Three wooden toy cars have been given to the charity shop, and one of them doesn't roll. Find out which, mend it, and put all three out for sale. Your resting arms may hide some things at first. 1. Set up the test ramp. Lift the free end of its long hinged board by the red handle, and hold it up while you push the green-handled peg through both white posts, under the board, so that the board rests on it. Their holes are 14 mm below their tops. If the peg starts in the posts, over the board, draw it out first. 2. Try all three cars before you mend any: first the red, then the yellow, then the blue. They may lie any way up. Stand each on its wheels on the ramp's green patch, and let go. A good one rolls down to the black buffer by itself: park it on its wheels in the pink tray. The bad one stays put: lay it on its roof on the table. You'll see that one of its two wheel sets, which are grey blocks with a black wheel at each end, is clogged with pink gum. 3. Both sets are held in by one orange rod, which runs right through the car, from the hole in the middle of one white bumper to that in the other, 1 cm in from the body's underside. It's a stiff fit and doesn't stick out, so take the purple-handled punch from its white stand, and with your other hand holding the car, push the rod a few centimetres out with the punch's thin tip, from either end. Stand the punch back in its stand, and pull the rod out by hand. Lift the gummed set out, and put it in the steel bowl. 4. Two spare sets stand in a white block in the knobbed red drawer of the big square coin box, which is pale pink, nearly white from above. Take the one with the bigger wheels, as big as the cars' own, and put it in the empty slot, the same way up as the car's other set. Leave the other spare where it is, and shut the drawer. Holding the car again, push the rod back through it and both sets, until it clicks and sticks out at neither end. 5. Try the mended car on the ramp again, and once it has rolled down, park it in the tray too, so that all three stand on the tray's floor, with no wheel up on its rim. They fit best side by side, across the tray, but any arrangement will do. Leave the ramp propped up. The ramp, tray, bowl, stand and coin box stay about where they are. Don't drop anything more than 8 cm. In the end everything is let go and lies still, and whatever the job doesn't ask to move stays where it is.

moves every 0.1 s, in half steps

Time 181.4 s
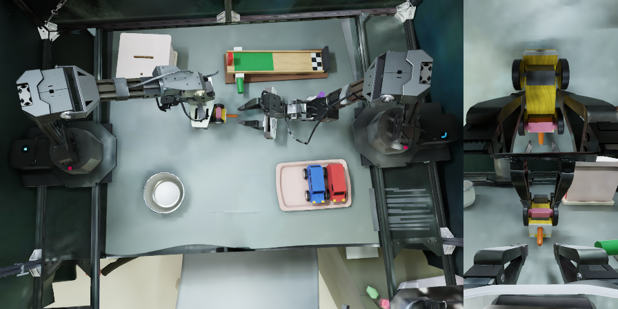C580 R505752326406534504497501400032 L483753326501600499495499400036

R476500500
R472500502
R474500500
R476500500
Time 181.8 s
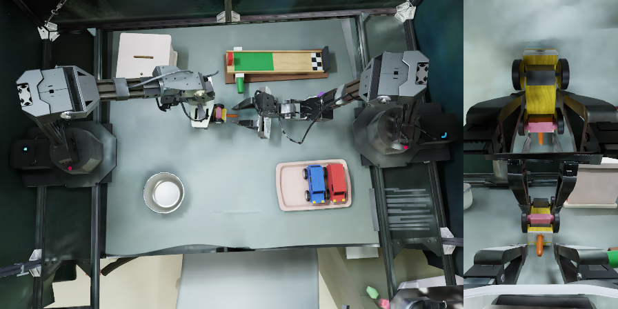C580 R500752326406534504497501400032 L483753326501600499495499400036

R486502499
R494502500
hold
hold
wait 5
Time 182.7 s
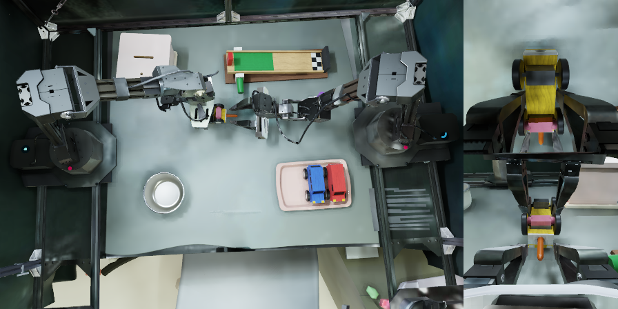C580 R499752326406534503497501400032 L483753326501600499495499400036

R500500500500500500469
R500500500500500500469
R500500500500500500483
R500500500500500500494
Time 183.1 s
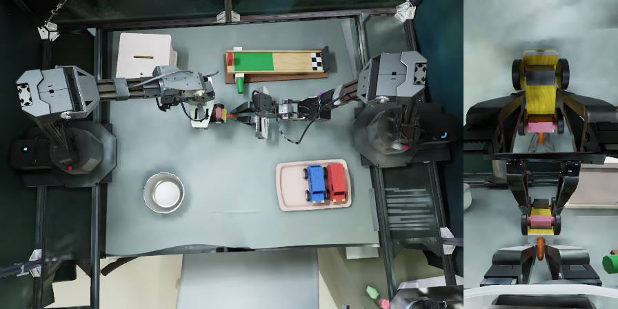C580 R499752326406534503497501400007 L483753326501600499495499400036

R500500500500500500494
R500500500500500500494
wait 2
R510500501
R520500499
R532500498
R538500498
R542498499
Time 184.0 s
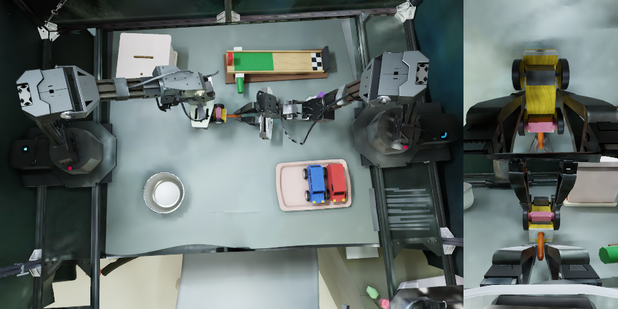C580 R503752326406534504496500400007 L483753326501600499495499400036

R544498499
R544498497
R542498497
R542498499
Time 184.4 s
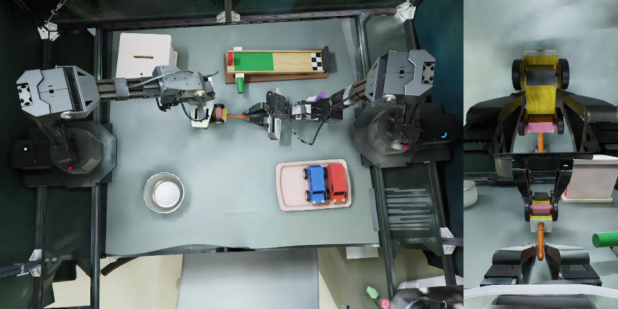C580 R509752325406534504496500400007 L483753326501600499495499400036

R542498499
R542498499502498500494
R542498497
R542496497
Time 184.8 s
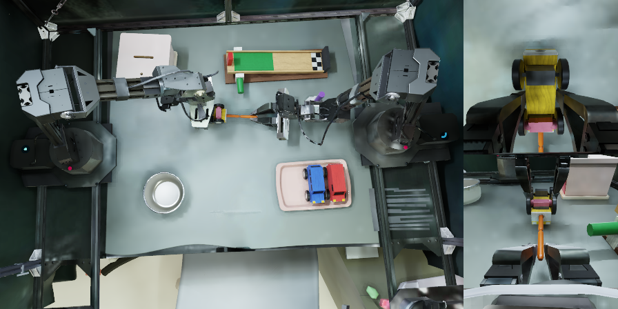C580 R515752325406534503496500400007 L483753326501600499495499400036

R544498497
R540498499
R536498502
R524498505
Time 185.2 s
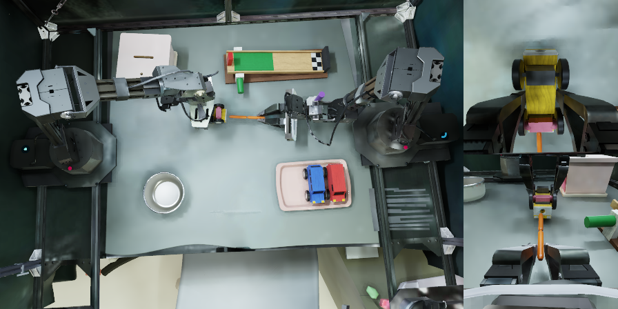C580 R521752324406534502497500400007 L483753326501600499495499400036

R514498505
R510498503
R508498502
R510500503
R508498502
R510500503
R510500503
R508500502
R508500502
R508500502
R508500502
R508500502
R508498504
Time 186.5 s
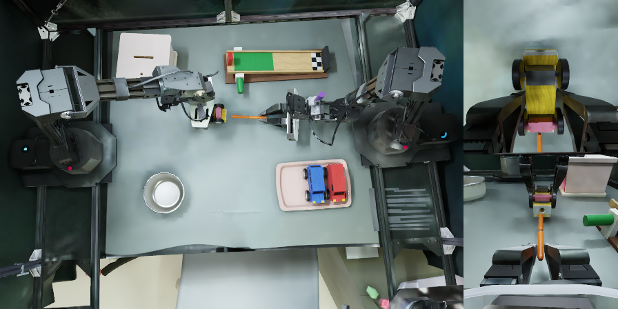C580 R522752325406534503497500400007 L483753326501600499495499400036

R504498502
hold
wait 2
L498502498500500502524
L498502498500500502524
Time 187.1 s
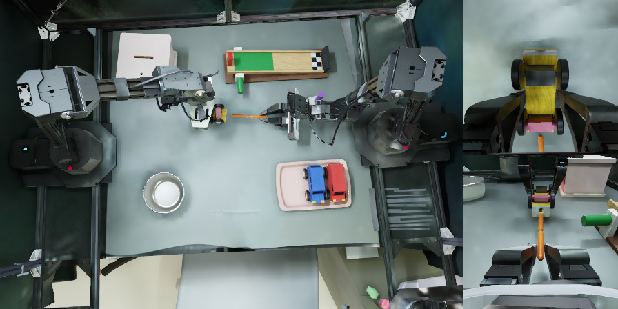C580 R522752325406534503497501400007 L483753326501600499495499400046

L498502498502502502520
L498498496
L498498498
L498498496
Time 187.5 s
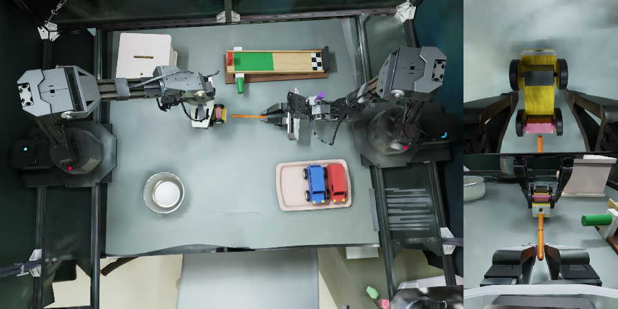C580 R522752325406534503497501400007 L483753327501600499495500400058

L496498496
L496498496
L496498496
L498496496
L498498496
L500480496
L502464496
L508442499
L512422499500504496500
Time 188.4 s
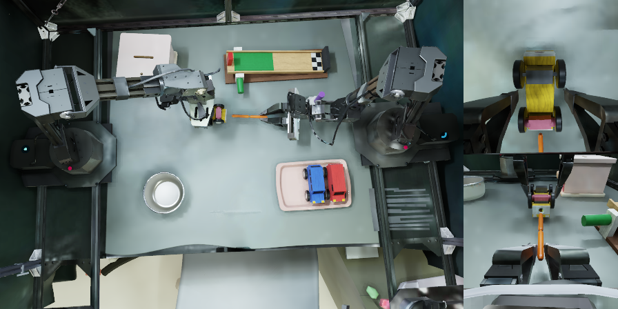C580 R522752325406534503497501400007 L482749327498600499494499400058

L516424499500526494500
L518436499502548492500
L518448499503558490494
L518454497503562490494
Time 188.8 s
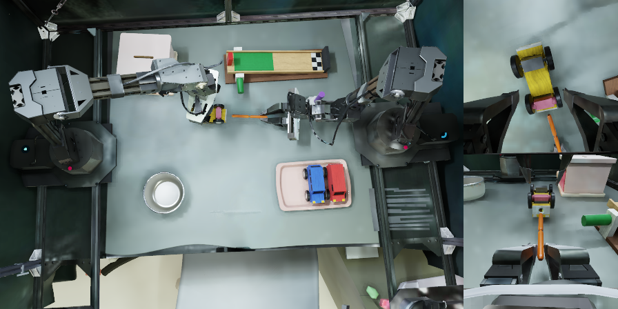C580 R522752325406534503497501400007 L484742327501600499466499406054

L518460497504562492493
L518462497504562492500
L518468497504562494494
L518470497504562494500
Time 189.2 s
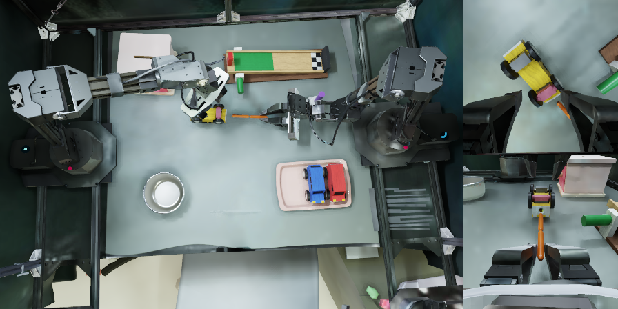C580 R522752325406534503497501400007 L486739327503600500433502426047

L518478495502562496494
L516484495502562498500
L518492495502562500494
L518498495502562502500
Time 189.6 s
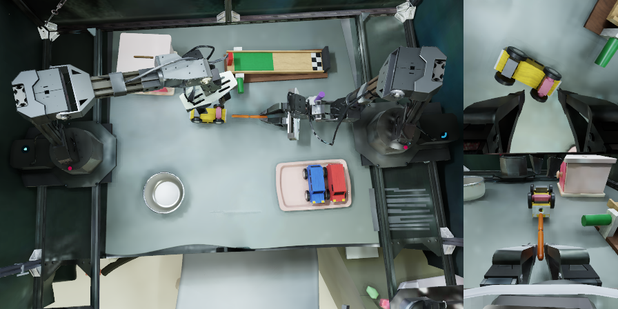C580 R522752325406534503497501400007 L487737327503600499410503457040

L518502493502562502494
L516506493502562502500
L516508493500552502495
L514506495500544502500
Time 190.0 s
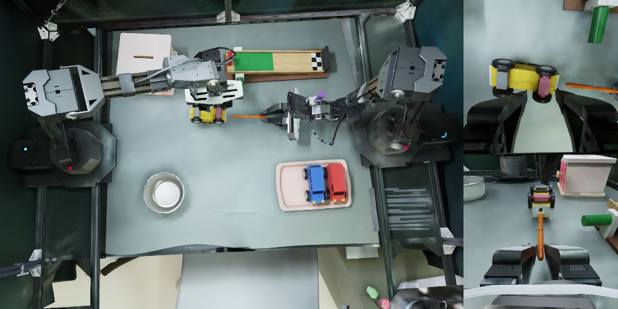C580 R522752325406534503497501400007 L489740327501600498400501491034

L512502495500530502500
L512498495500518500500
L510494495500510498500
L510492495
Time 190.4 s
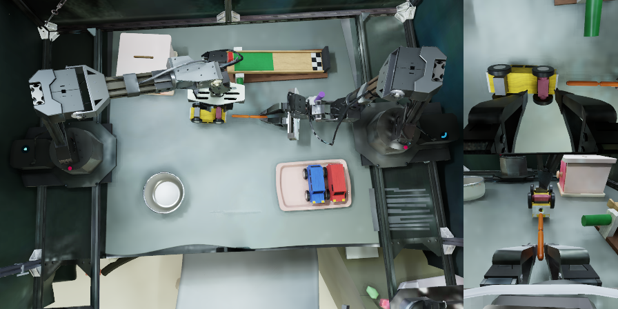C580 R522752325406534503497501400007 L490741327500600498400500501033

L508492495
L508490495
L508490495
L508490495
L508490497
L508492495
L508492495
L508492495
L508490495
L508490495
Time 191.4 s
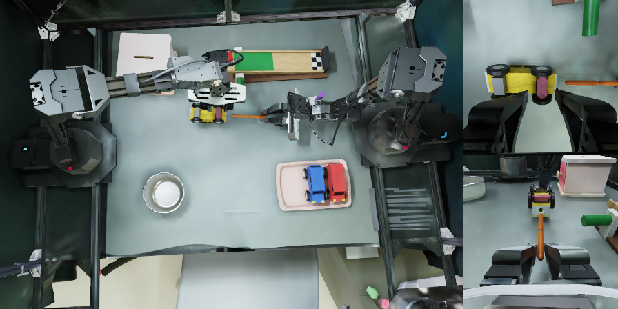C580 R522752325406534503497501400007 L490741327500600498400500502033

L504492496
L504494498
L502496500
L502496500
L502496500
L502496500
L502496500
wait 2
L500508500
L500518500
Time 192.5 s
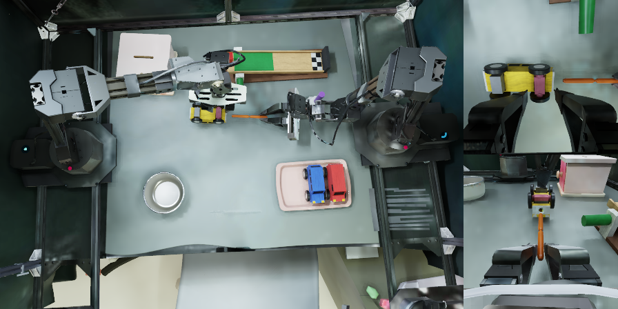C580 R522752325406534503497501400007 L491741327501600498400501503033

L498526500
L494534500
L494532500
L492530499
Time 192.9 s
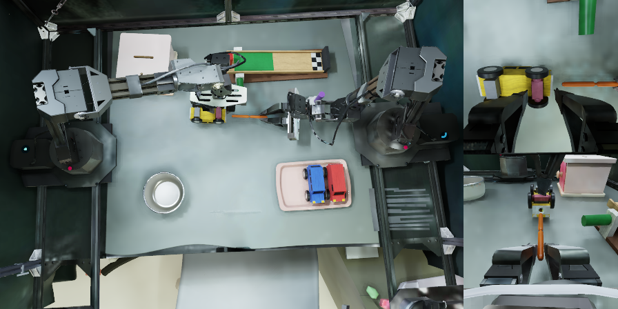C580 R522752325406534503497501400007 L492744327502600498400502503033

L492522499
L492524499
L492526499
L492526499500500504500
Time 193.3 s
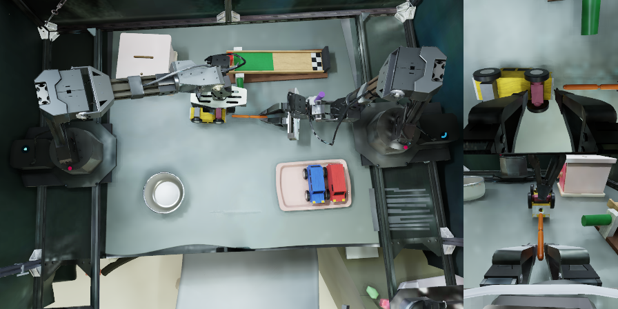C580 R522752325406534503497501400007 L492746327502600498400502503033

L492520499
L492514499
L490512499
L492510499
L492510499
L492510499
L492510499
L492510499
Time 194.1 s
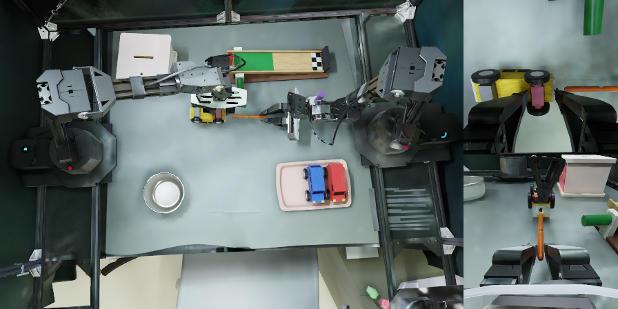C580 R522752325406534503497501400007 L491748327501600498400501503033

L494508500
L496506500
L496504500
hold
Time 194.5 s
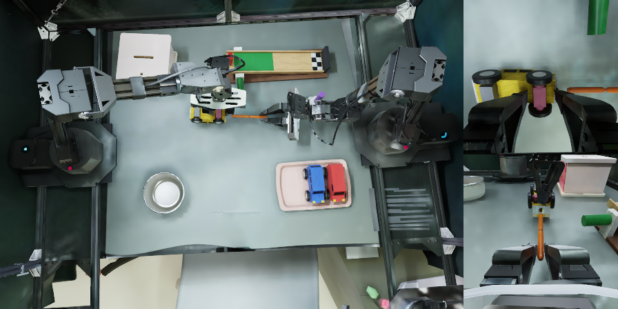C580 R522752325406534503497501400007 L491748327500600498400500503033

hold
hold
hold
L500500500500498500467
L500500500500498500467
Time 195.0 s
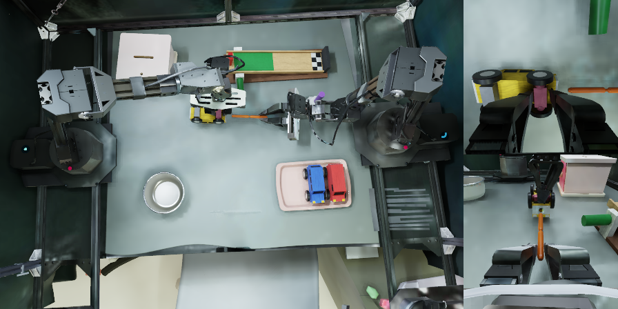C580 R522752325406534503497501400007 L491749327500600498400500503018

L500500500500500500481
L500500500500500500485
L500500500500500500485
L500500500500498500485
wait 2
L504492500
L506486502
L506478502
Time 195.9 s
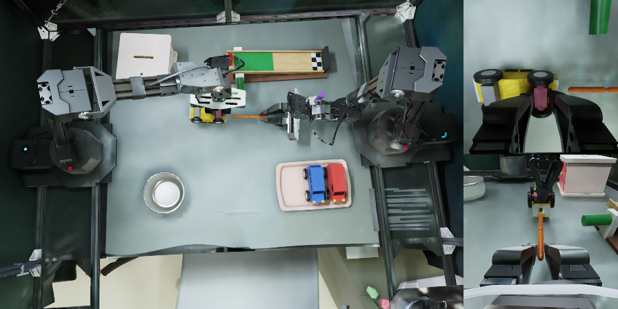C580 R522752325406534503497501400007 L491748327499600498400500503016

L508470502
L508466502
L506464502
L502432496502502498490
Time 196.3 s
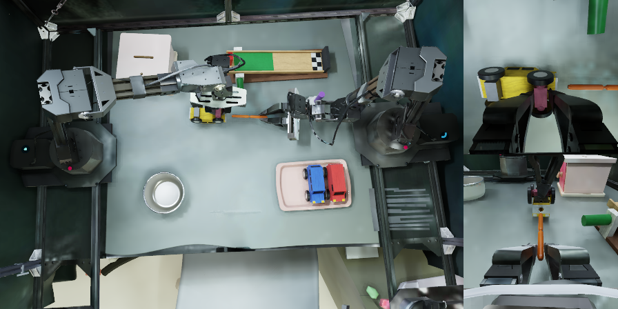C580 R522752325406534503497501400007 L490745327497600498400498503016

L501398492502504496490
L477408452502518496490
L451438415500530498490
L431468385500542502490
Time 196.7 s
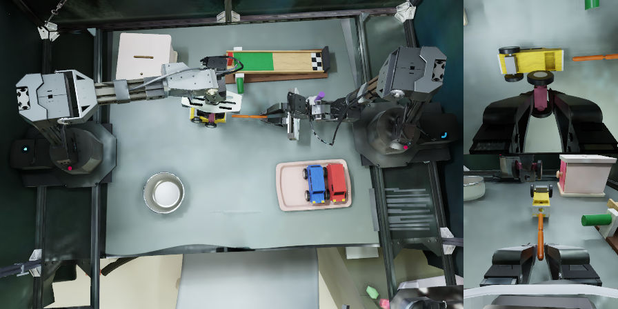C580 R522752325406534503497501400007 L485734317496600498401497514016

L424480377500546502490
L421486379500550500490
L419488381500552498490
L419490381500554496490
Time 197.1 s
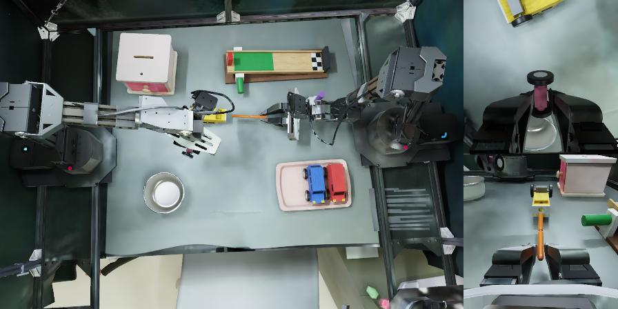C580 R522752325406534503497501400007 L471733295495600499410495544016

L419492381500558496490
L423492381498562494490
L423494385498562494490
L436506404498552494490
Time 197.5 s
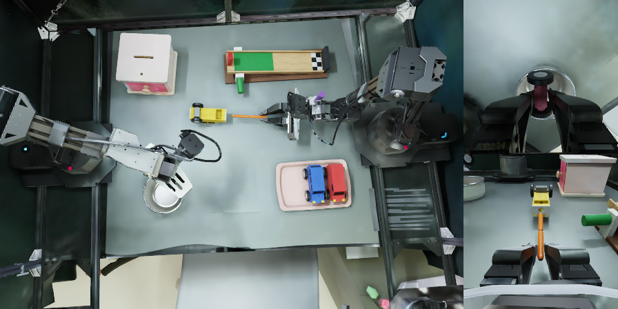C580 R522752325406534503497501400007 L457732274498600500432498573016

L449518423498544494490
L473526458498524496490
L489530483498510498490
L500520500
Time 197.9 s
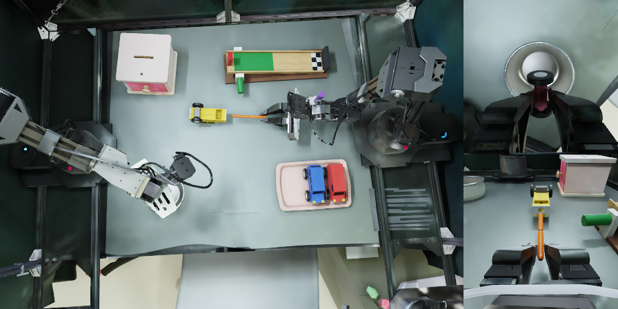C580 R522752325406534503497501400007 L452736266500600500444500583016

L502510502
L500506504
L500506504
L502504504
L502504502
L502504502
L502504504
L502504504
L502504502
L502504502
L502504502
L502504502
L502504504
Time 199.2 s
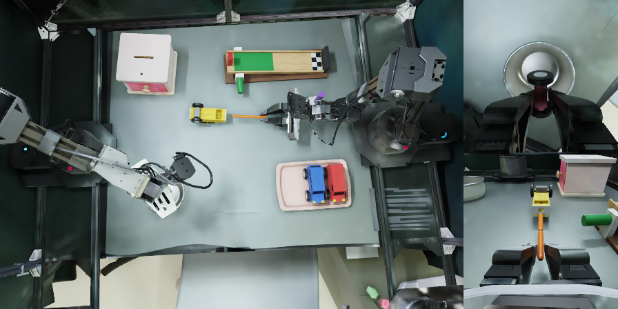C580 R522752325406534503497501400007 L452737266500600499444501583016

hold
hold
hold
hold
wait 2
